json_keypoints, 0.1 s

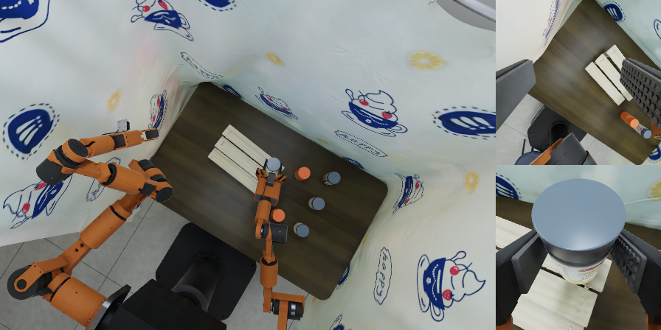R 622 -10 218, 73 21 -65, 27 -96 -1, 50. L 460 371 533, 31 2 -95, 63 -76 18, 73. Camera 457 7 1520, 9 5 -100, 51 -86 0
{"right": {"points": [534.7, -34.9, 296.0, 612.8, 23.9, 218.0, 631.5, -43.6, 217.3]}, "left": {"points": [422.6, 368.2, 646.8, 488.6, 336.1, 541.1, 430.4, 406.2, 524.1]}}

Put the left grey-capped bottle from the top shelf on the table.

{"right": {"points": [510.9, -106.9, 296.3, 601.8, -75.9, 218.7, 602.9, -134.1, 218.6]}, "left": {"points": [422.5, 368.1, 646.7, 488.6, 336.2, 541.1, 430.4, 406.2, 524.1]}}
